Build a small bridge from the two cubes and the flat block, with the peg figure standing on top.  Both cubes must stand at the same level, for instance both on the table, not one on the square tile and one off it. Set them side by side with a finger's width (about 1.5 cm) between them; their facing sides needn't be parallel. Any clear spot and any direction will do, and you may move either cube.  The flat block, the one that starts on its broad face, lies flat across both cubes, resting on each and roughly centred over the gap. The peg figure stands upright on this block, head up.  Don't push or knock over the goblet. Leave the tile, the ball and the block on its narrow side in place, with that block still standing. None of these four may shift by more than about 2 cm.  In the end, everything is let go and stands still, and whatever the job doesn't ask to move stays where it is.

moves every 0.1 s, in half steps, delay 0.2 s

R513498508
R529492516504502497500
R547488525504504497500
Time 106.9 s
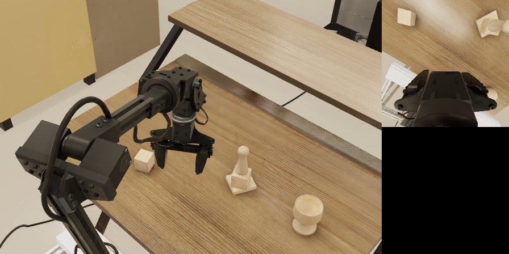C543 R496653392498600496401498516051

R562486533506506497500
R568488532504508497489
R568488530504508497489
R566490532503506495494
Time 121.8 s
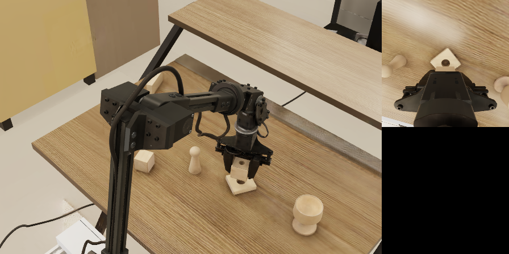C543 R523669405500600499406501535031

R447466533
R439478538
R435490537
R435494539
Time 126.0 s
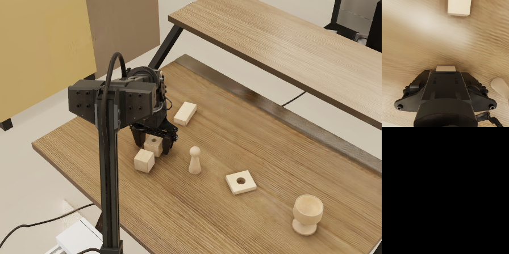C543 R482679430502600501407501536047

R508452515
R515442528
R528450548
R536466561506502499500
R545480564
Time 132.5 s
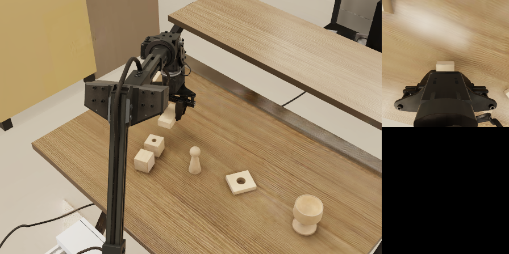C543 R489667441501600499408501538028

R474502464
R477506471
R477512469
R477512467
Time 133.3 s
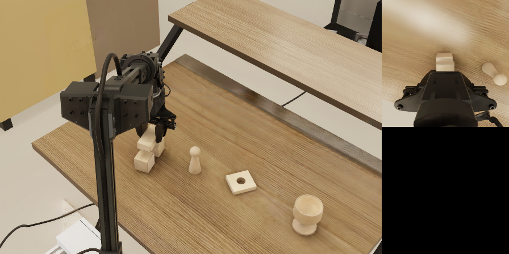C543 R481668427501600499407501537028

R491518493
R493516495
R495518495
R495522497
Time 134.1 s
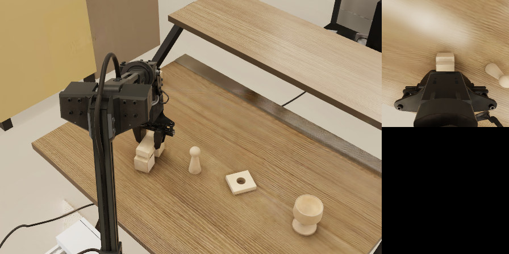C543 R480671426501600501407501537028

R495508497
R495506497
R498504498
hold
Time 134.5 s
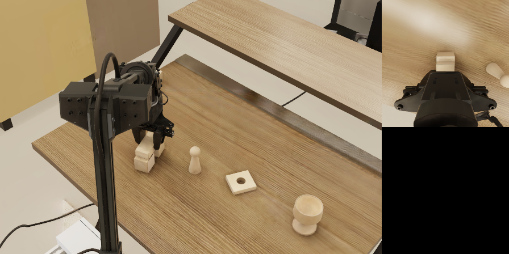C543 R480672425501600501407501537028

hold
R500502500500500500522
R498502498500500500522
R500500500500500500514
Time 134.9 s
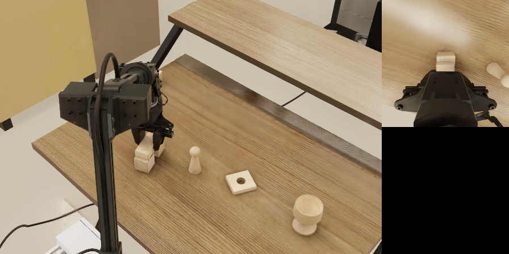C543 R480672426501600501407501537034

hold
R500482500
R502466500500496500500
R519446495502494500500
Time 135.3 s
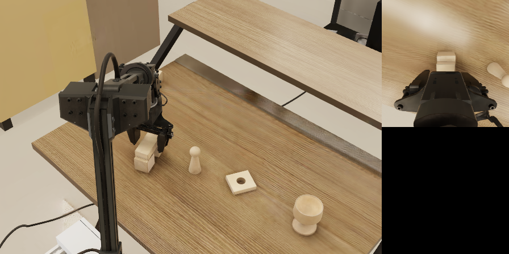C543 R480672425501600501407501537048

R535432492502492500500
R551434490504492499491
R567450485506494499491
R574464480504496499495
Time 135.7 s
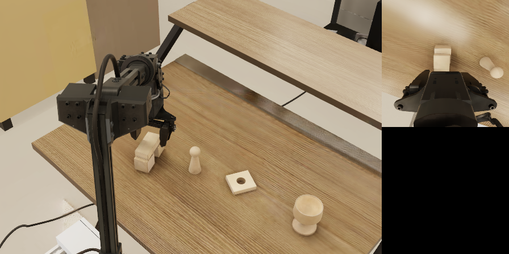C543 R483664423501600498405501531044

R568472479502496500500
R548480486
R539490490504500499500
R537496490504496499500
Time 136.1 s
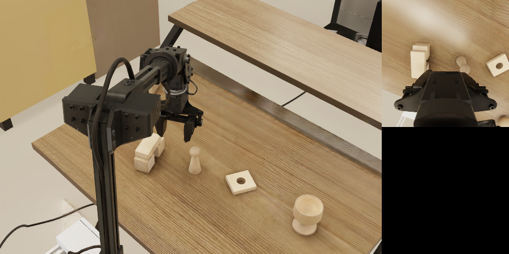C543 R494661419500600498404501528040

R537500488
R529500489
R517506495502500500500
R510510496
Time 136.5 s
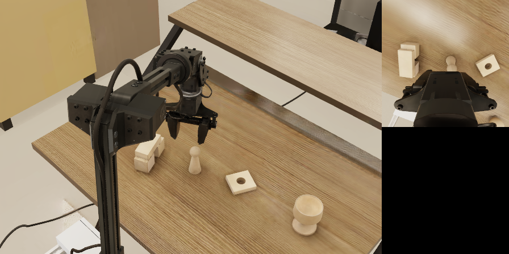C543 R499660417500600499403501526040

R508512497500498500500
R508512497
R508512497
R507512495
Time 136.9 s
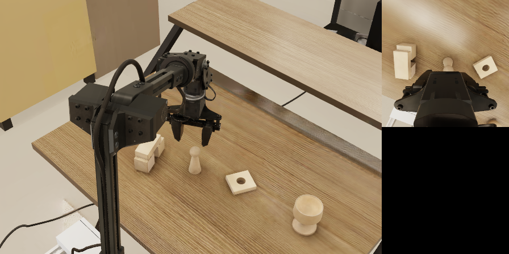C543 R501661417501600501403501525040

R507510495
R506504497
R506500497
R506500497
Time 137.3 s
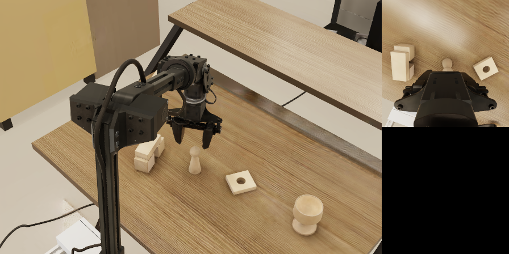C543 R501663417501600501403501525040

R506500497
R504500497
hold
hold
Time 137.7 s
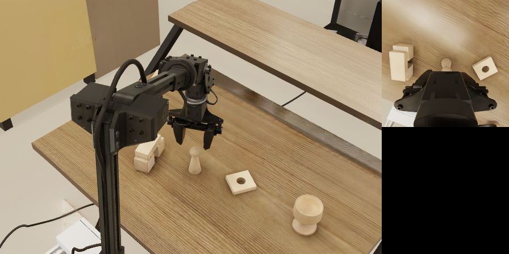C543 R502663417501600501403501525040

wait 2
R500514500
R500530500
R500536498
R500538498
R498528500498498500488
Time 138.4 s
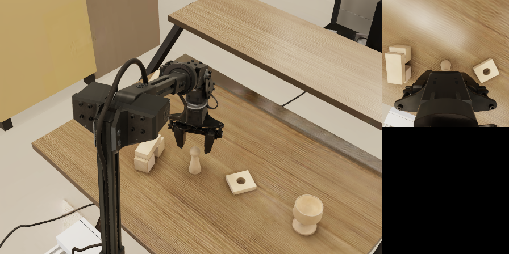C543 R502668417502600502403501525040

R498520498498498500488
R500508498500500500475
R498504500500500500480
R500500500500500500490
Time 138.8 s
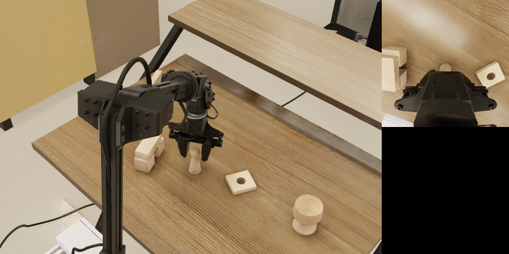C543 R502672417502600501403501524024

R500500500500500500491
R500500500500500500491
R500484502
R498470500
R500456502
R500450502
R503460508
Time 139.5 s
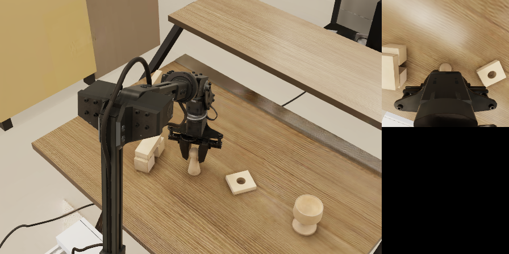C543 R502671416501600499403501524019

R503478508
R501490504
R501490504
R501490504
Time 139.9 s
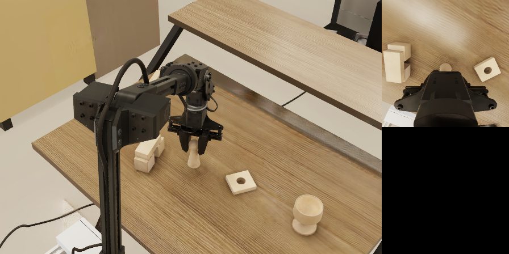C543 R502667416501600499403501524019

R500492502
hold
hold
hold
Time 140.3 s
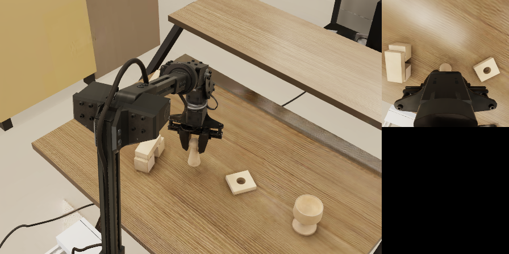C543 R502666417501600500403501524019

hold
R487494506
R473486510
R456480515
R439476522
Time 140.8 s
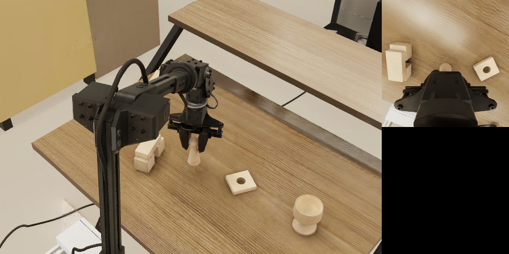C543 R501664417501600500403501525019

R431476525
R435478525
R456488513
R463494512
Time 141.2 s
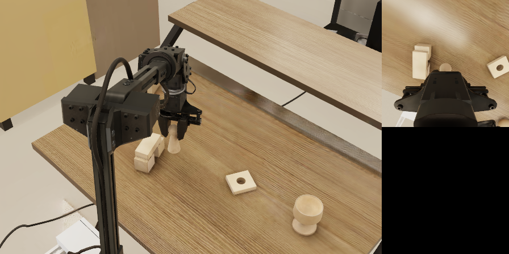C543 R489659421501600500403501525019

R461494512
R461496512
R471500509
R481510505
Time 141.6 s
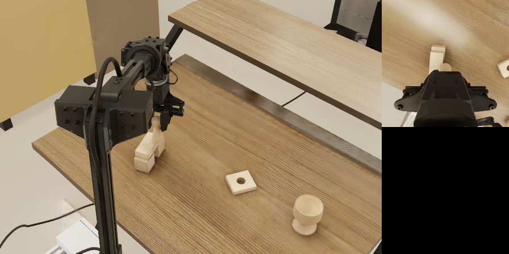C543 R484658423501600501403501525019

R488516504
R488518504
R490520502
R492518501
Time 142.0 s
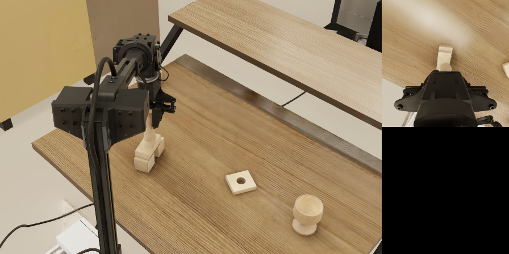C543 R480657424501600501403501524019

R494518499
R495524497
R495522497
R495516497
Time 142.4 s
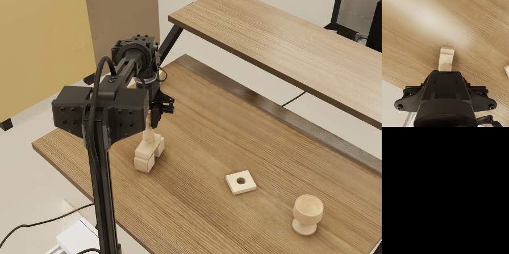C543 R480658425501600503403500524019

R493512497
R493512497
R496512499
R498512498
R497508496
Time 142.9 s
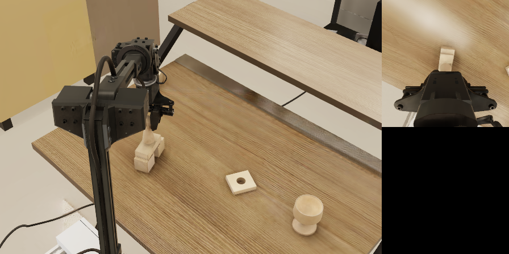C543 R480660425501600502403500524019

R498504498
hold
hold
hold
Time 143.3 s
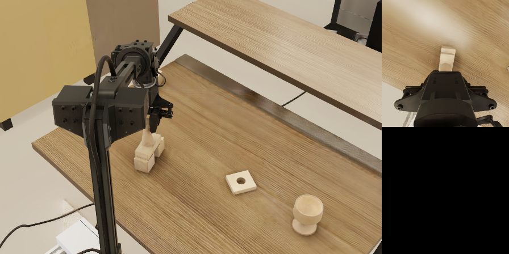C543 R479661425501600501403501524019

hold
R500500500498500500521
R500500500498500500521
R500500500500500500514
hold
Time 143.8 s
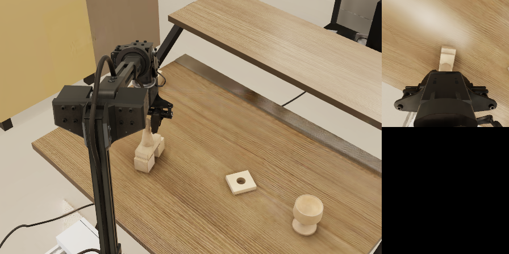C543 R479661425501600501403501524031

R500484500
R500470500
R500446502
R501426504
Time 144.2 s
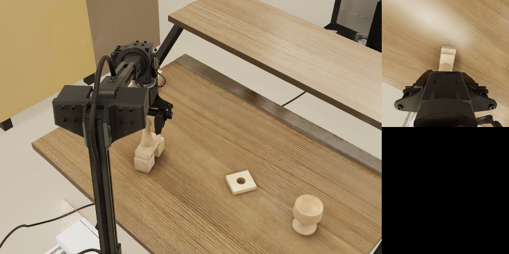C543 R479661424501600500403501524039

R501430506
R503440506
R500466502
R501482504
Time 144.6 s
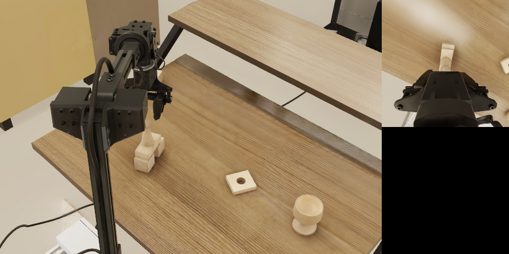C543 R479651424501600499403501523039

R500490502
R500490502
R502492502
R502492502
R500494500
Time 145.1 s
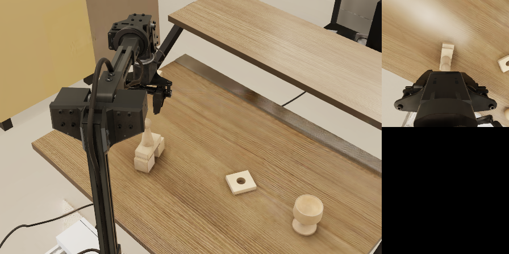C543 R479648425501600499403501523039

R500494500
hold
hold
hold
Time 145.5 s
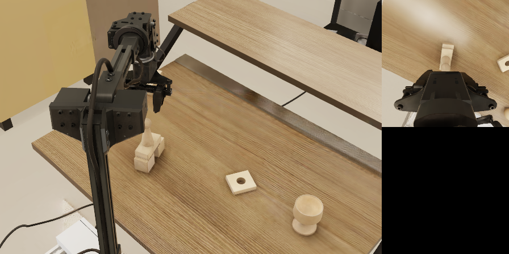C543 R479648425501600500403501523039

hold
hold
hold
hold
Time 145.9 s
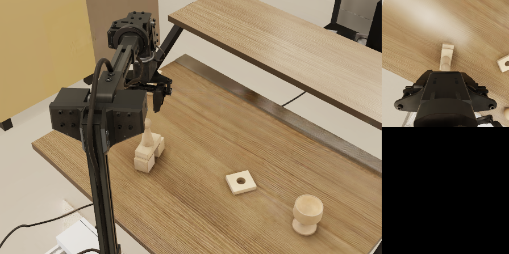C543 R479647425501600500403501523039

hold
hold
hold
hold
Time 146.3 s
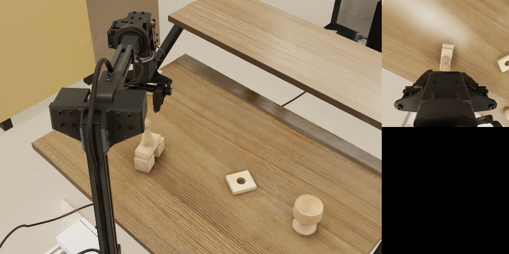C543 R479647425501600500403501523039

hold
hold
hold
hold
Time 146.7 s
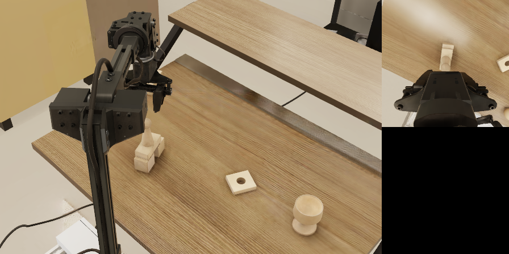C543 R479647425501600500403501523039

done
